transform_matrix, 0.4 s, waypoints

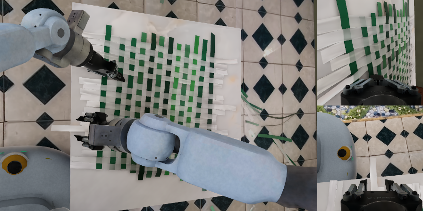R 260 -163 37, 4 31 -95, 99 -10 1, 39. L 396 -301 10, -28 -78 -56, -18 -53 83, 0. Camera 306 -20 849, 1 -43 -90, -1 -90 43
right matrix: 0.096 0.995 0.041 0.260 0.946 -0.104 0.308 -0.163 0.311 0.010 -0.950 0.037; gripper: 0.039
left matrix: 0.943 -0.181 -0.279 0.396 -0.332 -0.533 -0.778 -0.301 -0.008 0.826 -0.563 0.010; gripper: 0.000

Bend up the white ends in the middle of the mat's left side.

right matrix: 0.085 0.996 0.031 0.258 0.947 -0.090 0.307 -0.143 0.309 0.004 -0.951 0.015; gripper: 0.038
left matrix: 0.943 -0.184 -0.275 0.398 -0.331 -0.539 -0.774 -0.298 -0.006 0.822 -0.570 0.003
